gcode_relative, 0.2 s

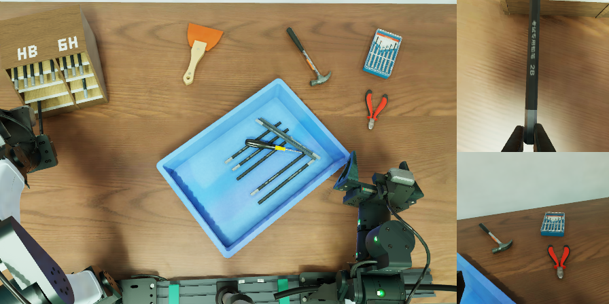R 236 -293 177, 97 -20 -13, -21 -97 -10, 99. L 311 401 81, 45 10 -89, 24 -97 2, 7. Camera 30 30 885, 32 -4 -95, -3 -100 3

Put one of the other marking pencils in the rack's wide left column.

T2 G91 G1 X22.7 Y5.5 Z-5.5 A0.5 B-1.0 C-0.1 S0.0
